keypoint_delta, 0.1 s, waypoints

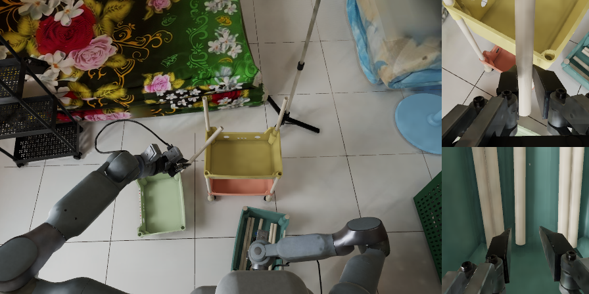R 122 1439 126, 0 100 2, 98 0 -21, 29. L -144 1073 434, 57 75 35, 53 0 -85, 15. Camera 1532, -2 91 42, 100 2 0

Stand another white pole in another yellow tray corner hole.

R498508496496500506505500504 L500500500493500513508500488
